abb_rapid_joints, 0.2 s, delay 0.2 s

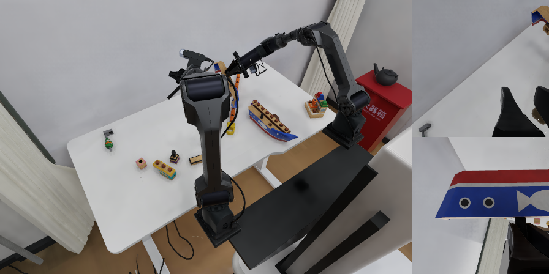R joints -2 138 -94 75 51 42, 523 -165 183, 37 73 -58, -93 24 -28, 12. L joints -23 98 -61 47 3 -25, 441 106 321, 73 -32 -61, -58 -76 -29, 32. Camera -257 508 932, 53 -37 -77, -57 -82 0
T_ROB_R: MoveAbsJ [-1.9,138.0,-94.0,74.8,50.6,41.8], vmax, fine, tool0;
T_ROB_R: g_MoveTo 11.9;
T_ROB_L: MoveAbsJ [-22.6,98.2,-61.3,47.2,2.6,-25.3], vmax, fine, tool0;
T_ROB_L: g_MoveTo 32.1;

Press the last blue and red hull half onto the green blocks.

T_ROB_R: MoveAbsJ [-8.9,130.7,-86.6,69.0,56.7,36.8], vmax, fine, tool0;
T_ROB_R: g_MoveTo 0.0;
T_ROB_L: g_MoveTo 32.3;
